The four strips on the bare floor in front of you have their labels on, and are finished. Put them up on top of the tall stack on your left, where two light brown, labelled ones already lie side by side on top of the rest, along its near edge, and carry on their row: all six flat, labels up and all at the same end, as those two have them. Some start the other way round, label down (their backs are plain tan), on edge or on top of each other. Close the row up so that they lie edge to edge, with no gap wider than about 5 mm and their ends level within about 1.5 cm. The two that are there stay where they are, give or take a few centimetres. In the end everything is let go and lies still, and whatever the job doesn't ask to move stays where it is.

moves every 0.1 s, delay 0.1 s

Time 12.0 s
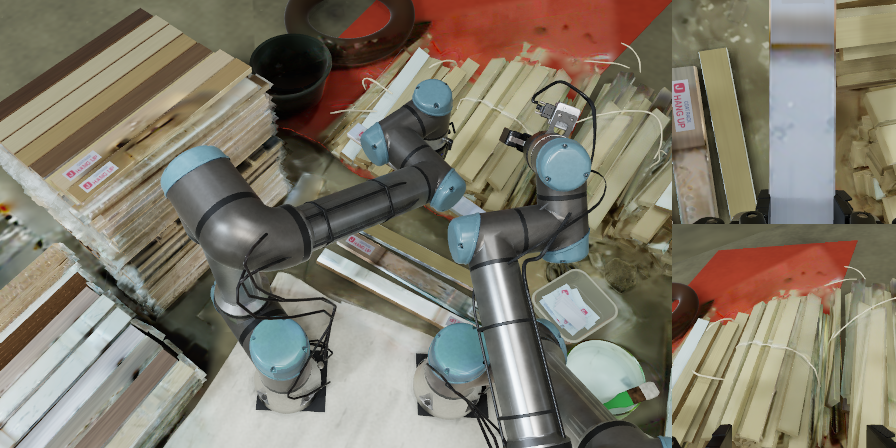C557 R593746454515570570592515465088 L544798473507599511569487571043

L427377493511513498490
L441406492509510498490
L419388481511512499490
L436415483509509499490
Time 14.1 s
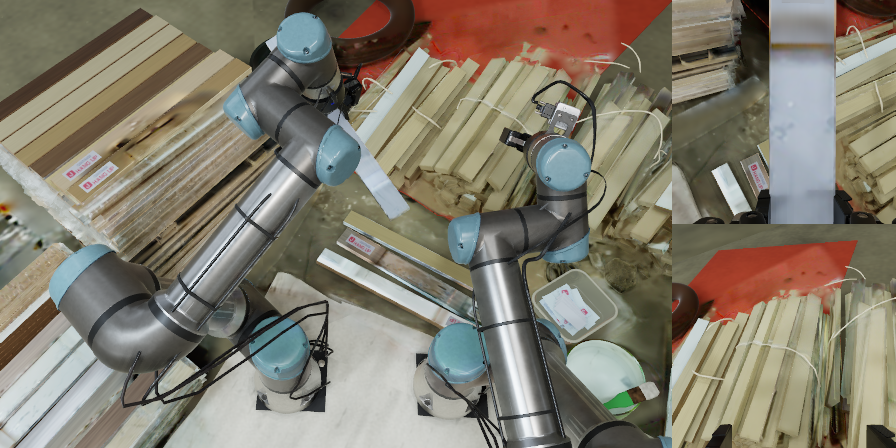C557 R593746454515570570592515465088 L494733458513594531584472547043

L469489529494474498490
L452486539492464498490
L435484548490454497490
L417483555488445496490
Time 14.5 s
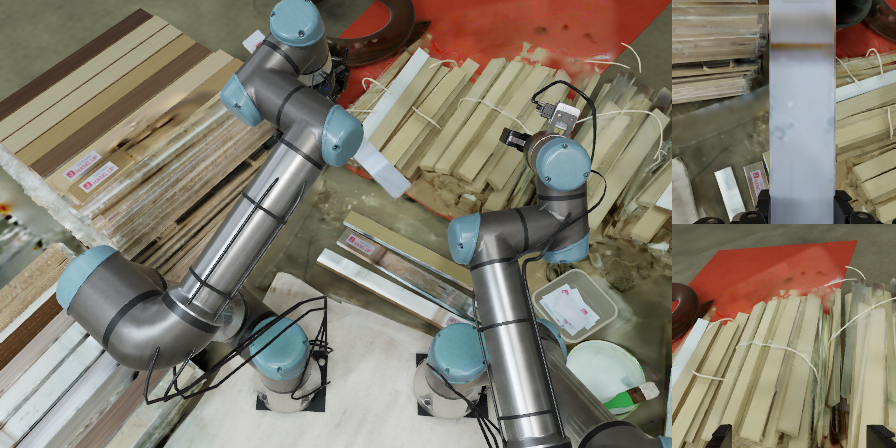C557 R593746454515570570592515465088 L487730464509595530573473563043

L399484558487438495490
L382486557487432494490
L405491543490447495490
L393494538490445494490
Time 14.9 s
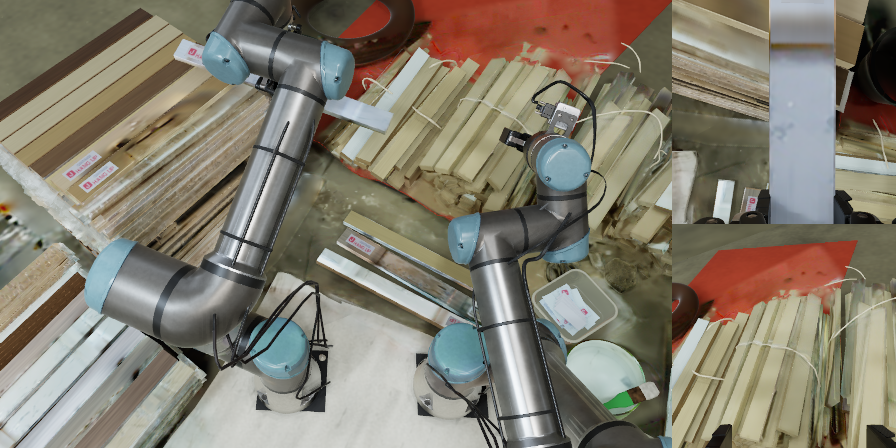C557 R593746454515570570592515465088 L465726478500598522533479592043

L382498531490443494490
L365502525490438493490
L391503517492450495490
L384506508492449494490
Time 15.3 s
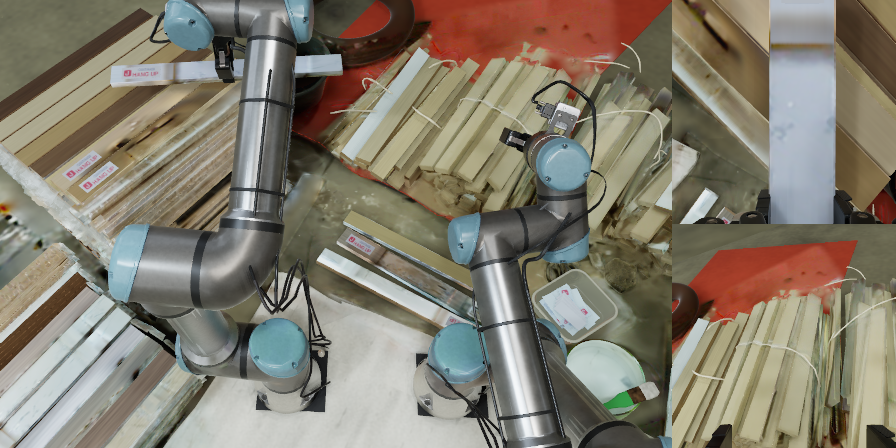C557 R593746454515570570592515465088 L437725486496599513486487598043

L383509499492450494490
L380511492492450494490
L384512486493452494490
L399512483494459495490
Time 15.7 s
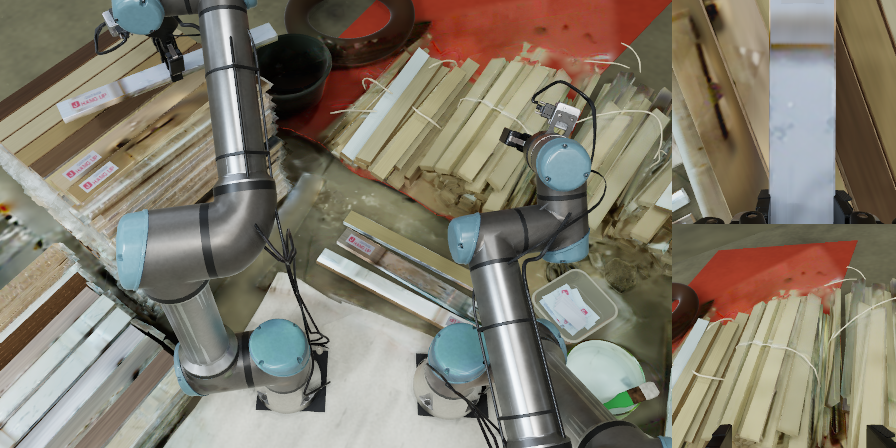C557 R593746454515570570592515465088 L409726487497600505447494584043

L424510485496469496490
L450508489497480497490
L471505493498489498490
L486504497499494499490
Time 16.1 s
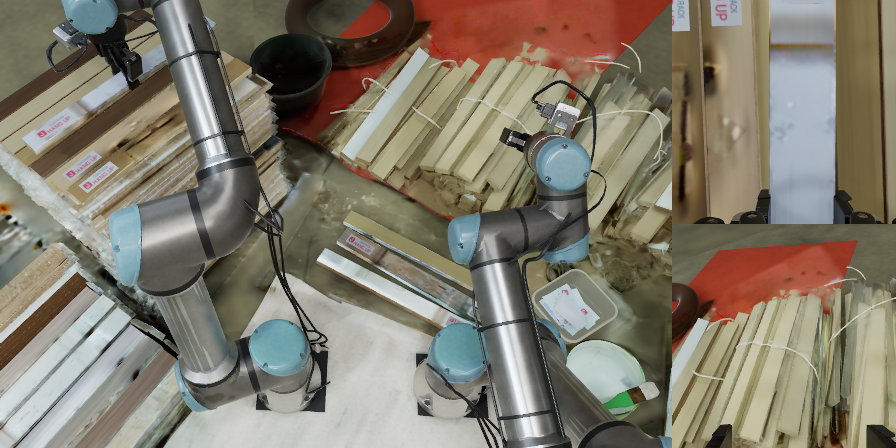C557 R593746454515570570592515465088 L389728483499600501425499566043

L494502499
L498502500
hold
hold
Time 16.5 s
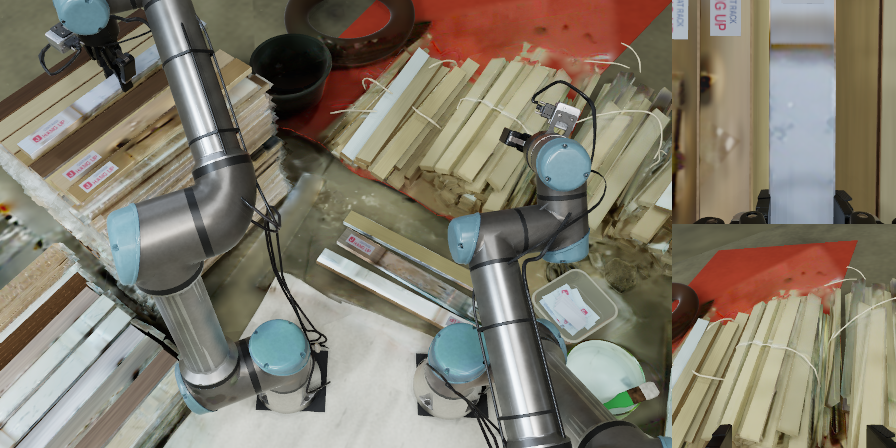C557 R593746454515570570592515465088 L387729482500600500423500563043

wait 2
L500504501
L500507501
L501512501
L501515501
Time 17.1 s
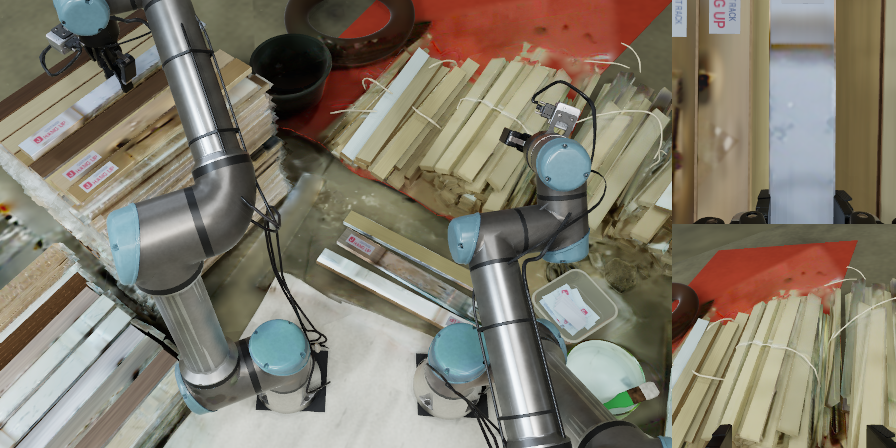C557 R593746454515570570592515465088 L387730482500600500422500563043

L502516500
L502518500
L502519500
L502519500
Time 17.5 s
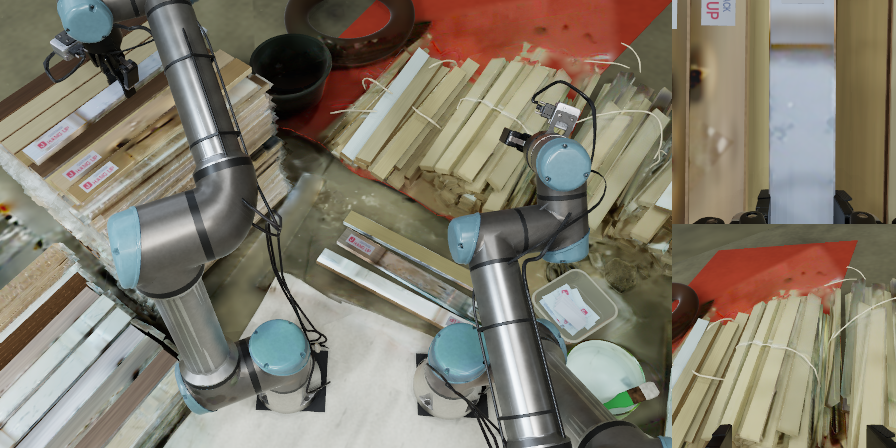C557 R593746454515570570592515465088 L387735483500600499422501563043

L501518500
L501517500
L501515500
L501512500
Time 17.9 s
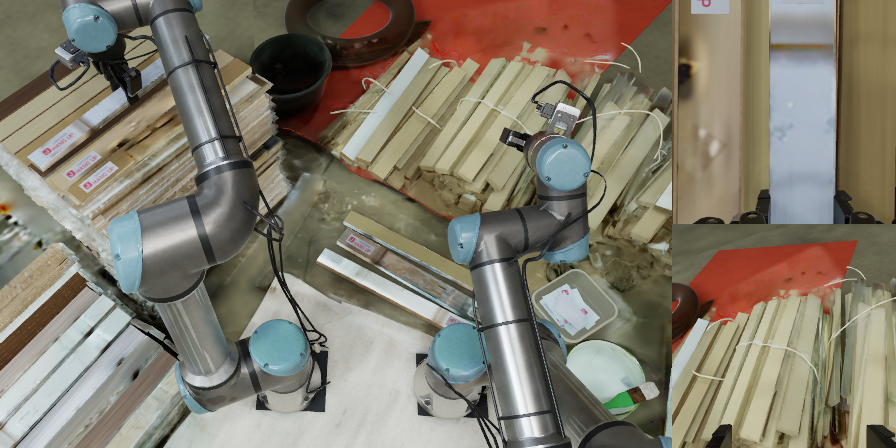C557 R593746454515570570592515465088 L387739483500600499422501563043

L501508499500501500514
L501504499500501500507
L501501499500501500507
L501500499501501500507
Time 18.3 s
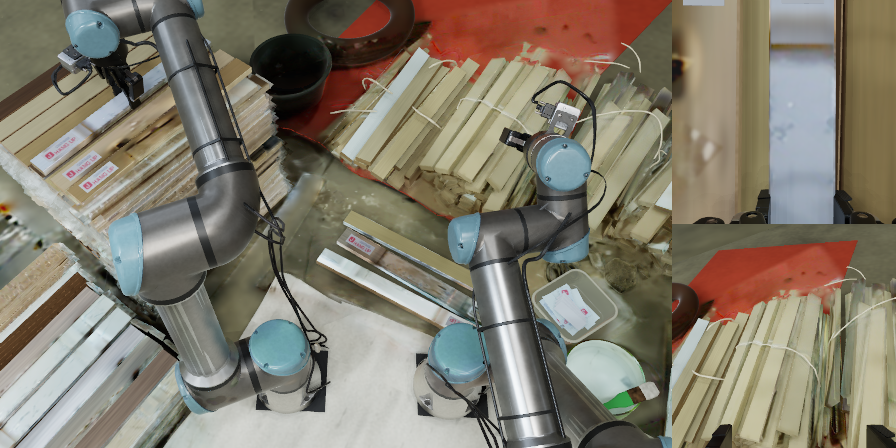C557 R593746454515570570592515465088 L387742483500600499422501563043

L501496499501500500506
L501494500
L500489500
L500486500
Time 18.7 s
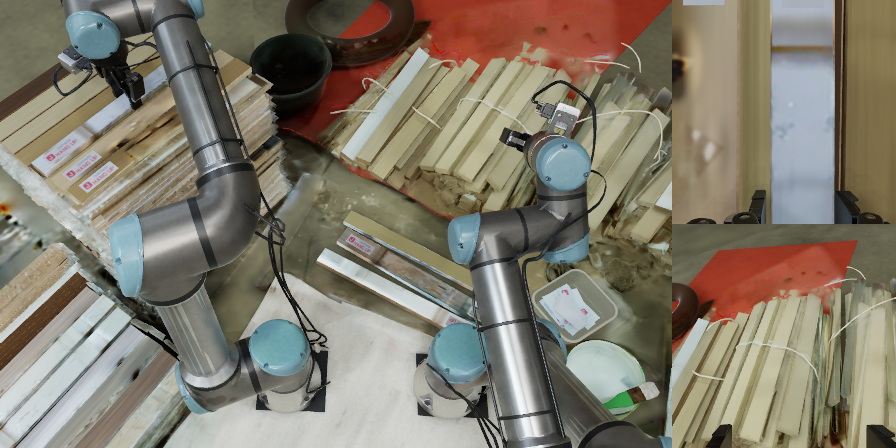C557 R593746454515570570592515465088 L387742483500600500423500563049

L500483500
L500482500
L500481500
L499480500
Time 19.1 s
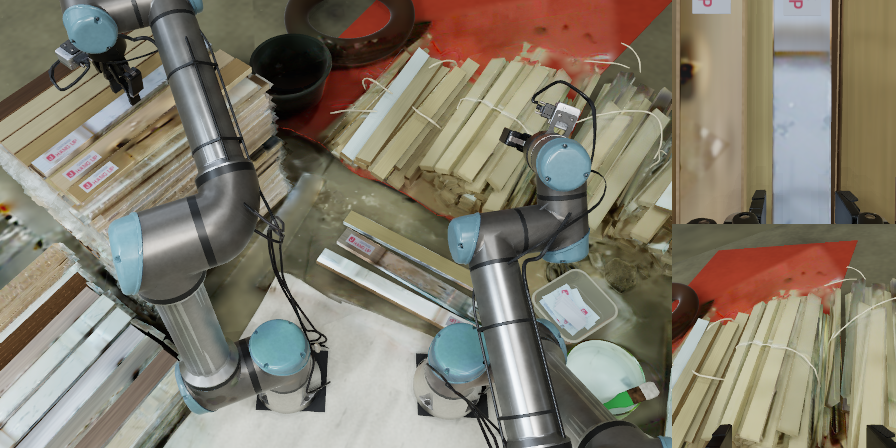C557 R593746454515570570592515465088 L387738483500600500423500563049

L499480500
L499479500
L499481500499500500515
L499483500499500500515
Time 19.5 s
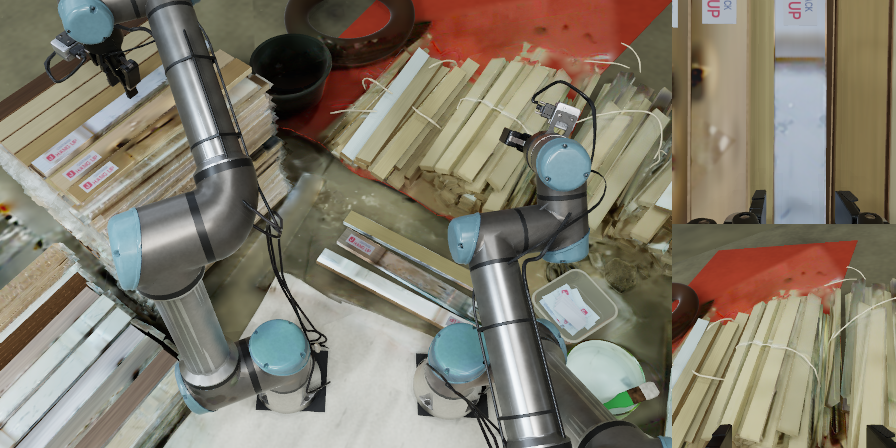C557 R593746454515570570592515465088 L387733483500600500423500563049

L500488500500500500515
L500493500500500500515
L500496500500500500505
L499499501
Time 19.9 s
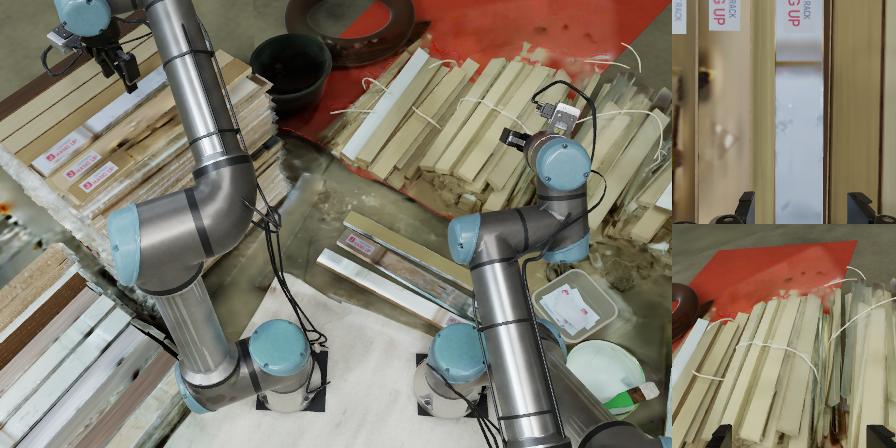C557 R593746454515570570592515465088 L387729483500600500423500563064

L499500501
hold
hold
hold
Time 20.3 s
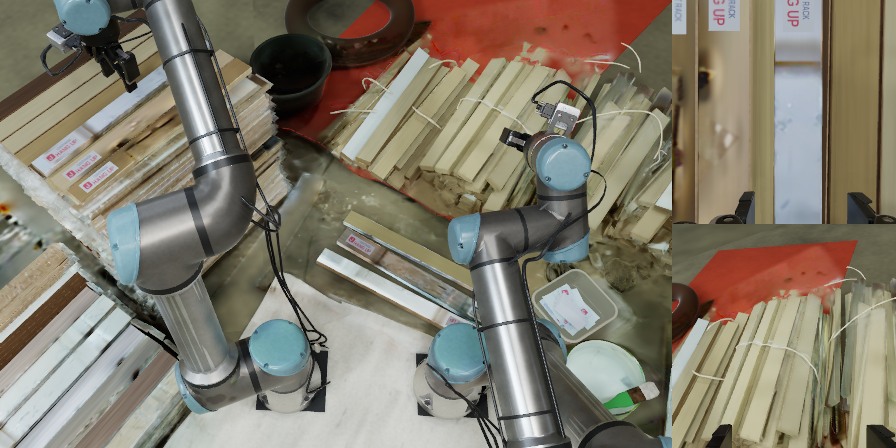C557 R593746454515570570592515465088 L387729483500600500423500563064

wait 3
L505499500500502501500
L517497500501509501500
L535495500502519501500
L557492499504531502500
L578491496506542502500
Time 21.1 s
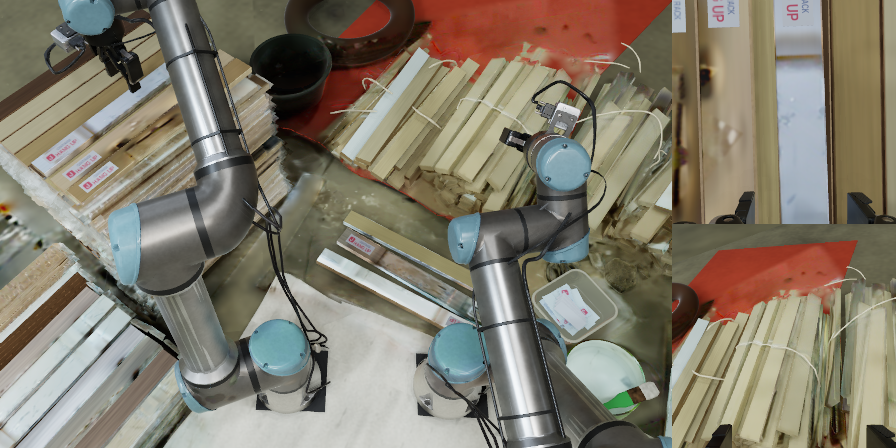C557 R593746454515570570592515465088 L390729483500600500427500568064

L595493490507553503500
L607496483509562504500
L614500474510569504500
L615506465510573505500
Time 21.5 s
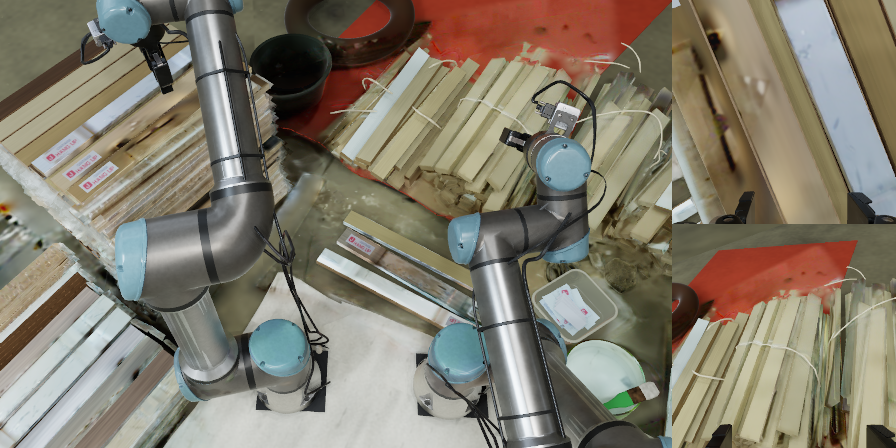C557 R593746454515570570592515465088 L411727482499600506460494592064

L611512457511575505500
L604518452511574505500
L593523449511571505500
L580526450510566505500
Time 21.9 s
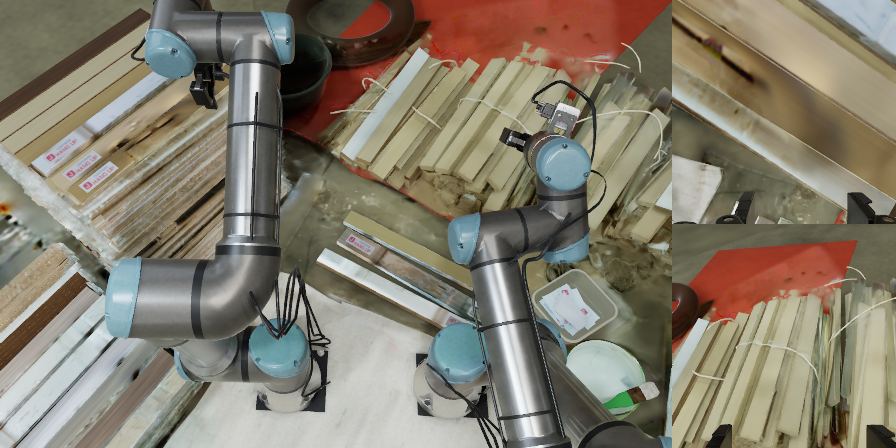C557 R593746454515570570592515465088 L438730473501599514520486597064

L566526454510558505500
L551524461508548504500
L536519471506536503500
L523513481504523502500
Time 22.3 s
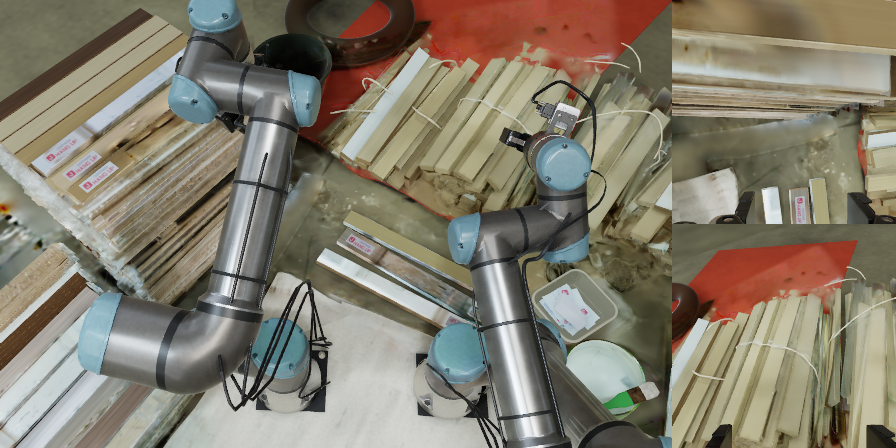C557 R593746454515570570592515465088 L456735462506598520565481574064

L513508489503514501500
L507504494502507500500
L504502497501504500500
L502500499
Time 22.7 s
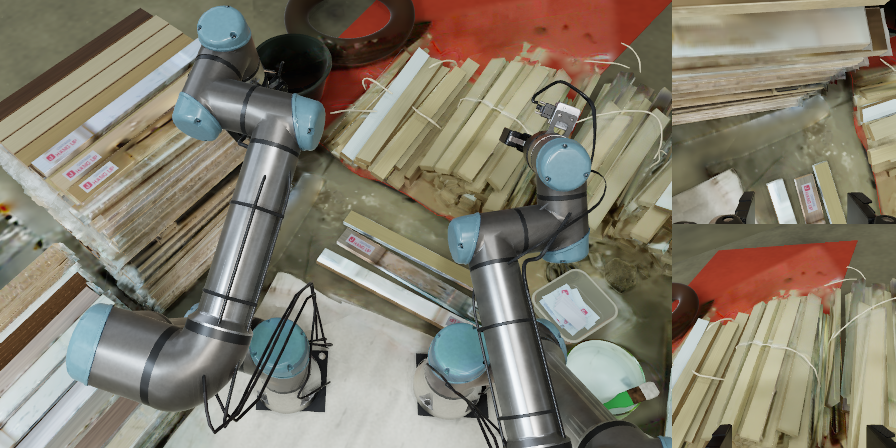C557 R593746454515570570592515465088 L460738458508597522575480563064

hold
L502501500
L507505503500504501500
L514513507500510502500
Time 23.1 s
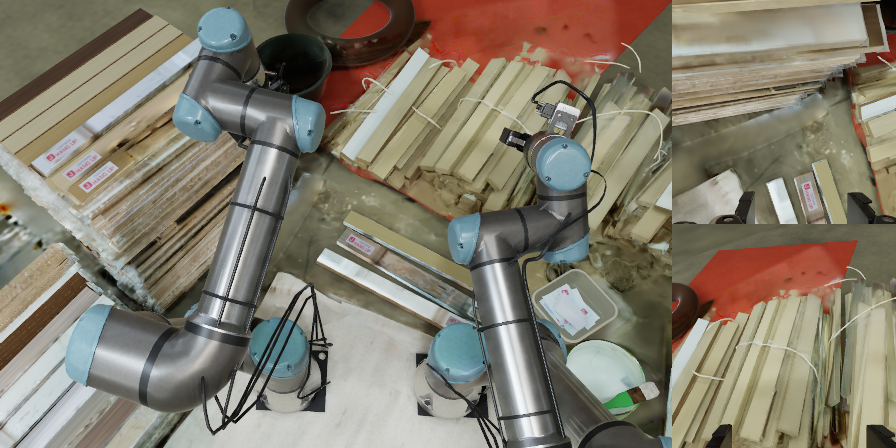C557 R593746454515570570592515465088 L460738458509597522576479561064

L522521511500517503500
L532531516500524504500
L542541518499531506500
L552551519499538507500
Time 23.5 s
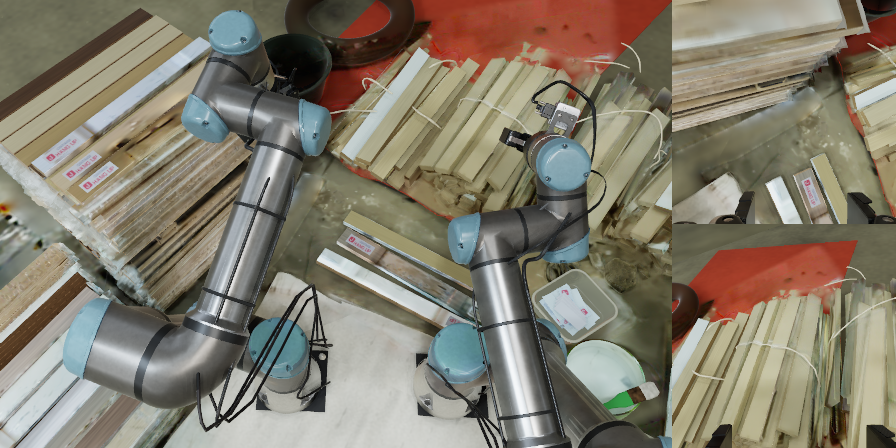C557 R593746454515570570592515465088 L465742460509597521584481551064

L561560518499544508500
L569569515499550508500
L575576510500555508500
L580582503500559509500
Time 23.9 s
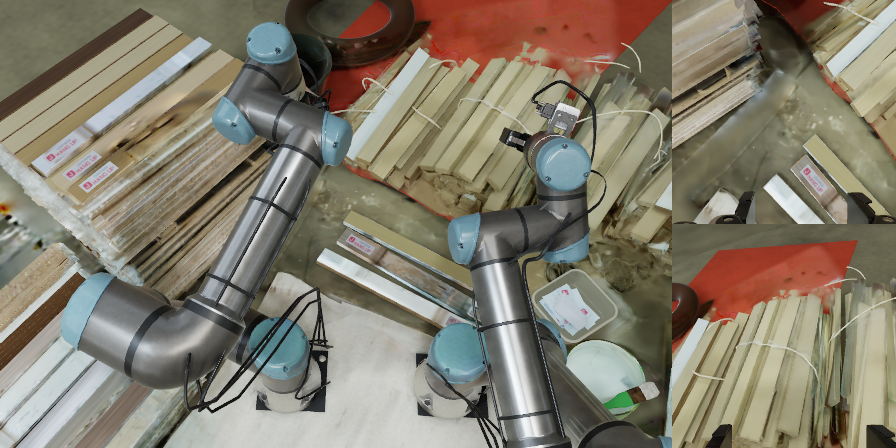C557 R593746454515570570592515465088 L481758465510598516598488513064

L583588494500563509500
L583592485500566509500
L581595476500568509500
L578597468500570509500
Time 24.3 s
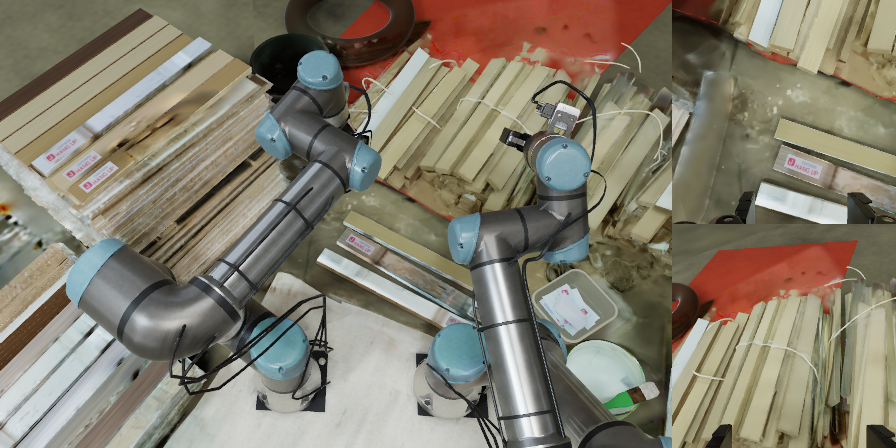C557 R593746454515570570592515465088 L499776465510599511595494468064

L572597460500570509500
L566596452500570508500
L558594447500569508500
L549591443500568507500
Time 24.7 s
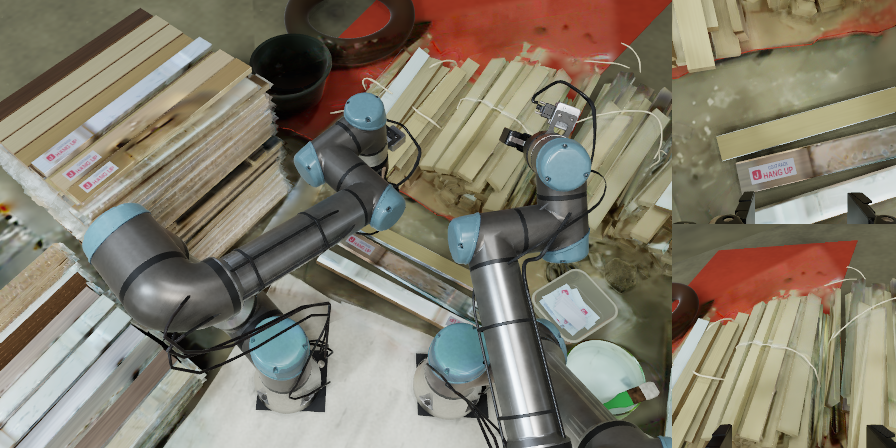C557 R593746454515570570592515465088 L519802454508600505555500417064

L540586441500565507500
L531580441500562506500
L522574442500559506500
L515567446500554505500
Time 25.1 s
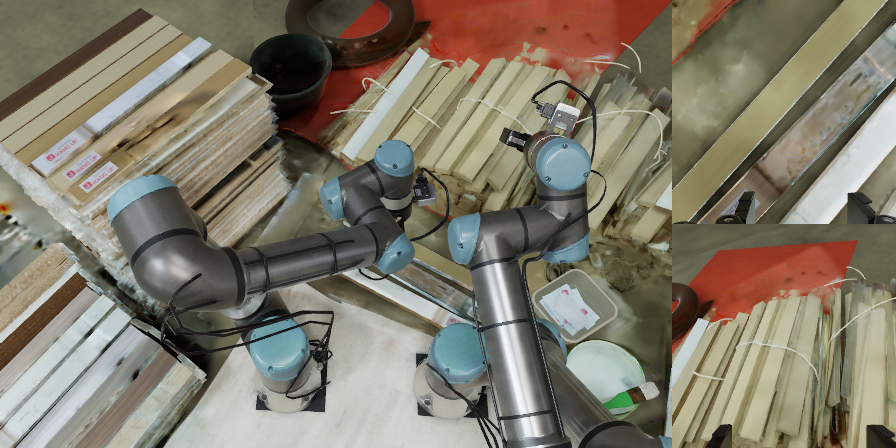C557 R593746454515570570592515465088 L529822440505600502504502400064

L509559451500549504500
L504551457500543504500
L501542464500536503500
L499533471500529503500
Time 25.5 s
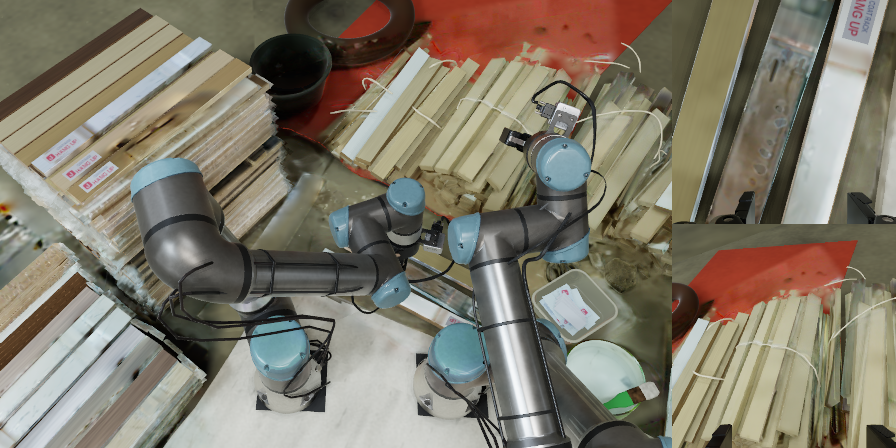C557 R593746454515570570592515465088 L531835430502600501468501405064

L499523479500521502500
L499515487500513502500
L499508493500507501500
L499505497500503501500
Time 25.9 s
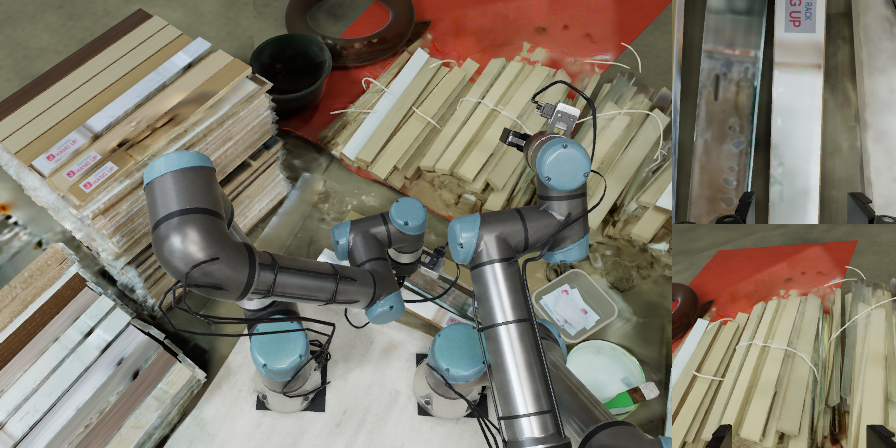C557 R593746454515570570592515465088 L531841424500600500450500413064

L499502499
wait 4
L498503502
L496505503
L492508505
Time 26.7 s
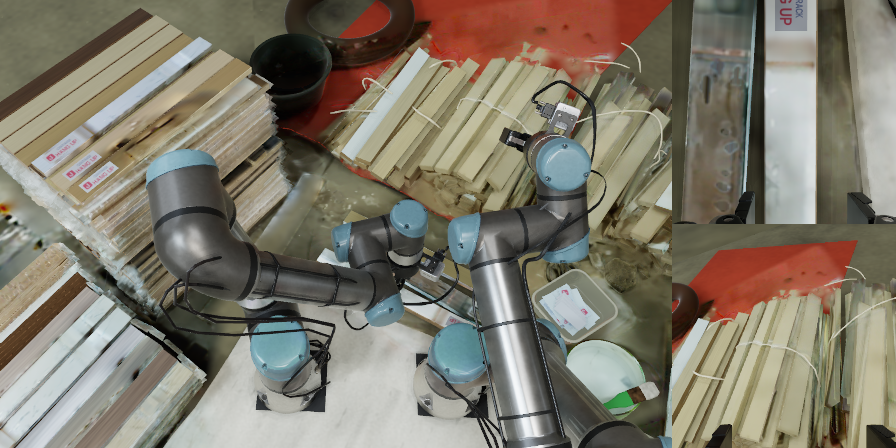C557 R593746454515570570592515465088 L530842423500600500448500414064

L489511507
L487513508
L486515509
L486516508
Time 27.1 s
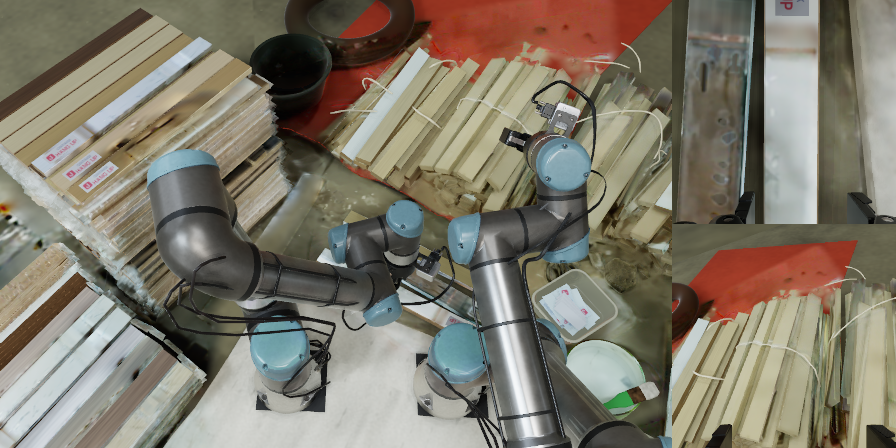C557 R593746454515570570592515465088 L528845425499600500448500414064

L486517508
L490518506
L493518504
L496516503
